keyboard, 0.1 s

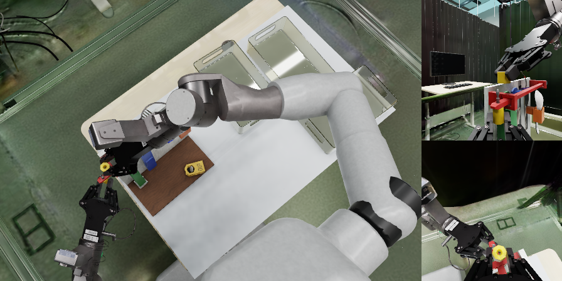R -223 856 216, -73 62 -28, -35 1 94, 21. L -243 925 196, 23 -35 91, 97 -1 -25, 15. Camera 1206, 0 95 31, 100 0 0

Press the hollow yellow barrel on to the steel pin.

R> s1 x21 L> x15
